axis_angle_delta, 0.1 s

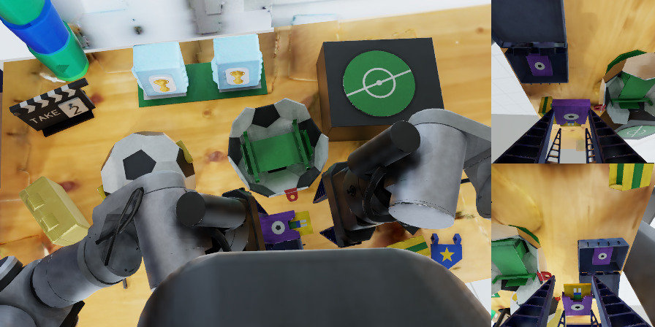R 240 -130 149, -3 20 -98, -99 -14 0, 51. L 220 -35 152, 7 -39 -92, 99 17 0, 47. Camera 139 2 888, 26 -1 -97, -4 -100 0

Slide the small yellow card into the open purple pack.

right position: 2.0 0.6 -0.1; rotation: 0.57 -0.82 -0.06 0.2; gripper: 5.2
left position: 0.0 0.0 0.0; rotation: 0.47 -0.85 0.23 0.1; gripper: 0.2
